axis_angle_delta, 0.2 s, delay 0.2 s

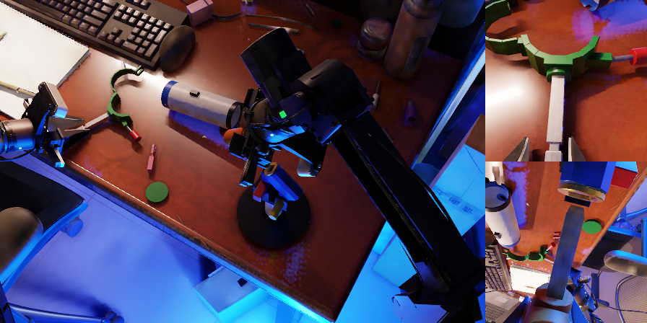R 401 28 224, 27 43 -86, -95 28 -16, 27. L 550 353 13, 47 -73 -50, -84 -54 0, 27. Camera 2 -4 879, 48 4 -88, 2 -100 -3

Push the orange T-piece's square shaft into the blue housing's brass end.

right position: 0.0 -0.1 -0.1; rotation: -0.01 -0.90 -0.44 2.4; gripper: 0.0
left position: 0.0 -0.3 0.7; rotation: -0.56 -0.70 -0.45 2.0; gripper: 2.8
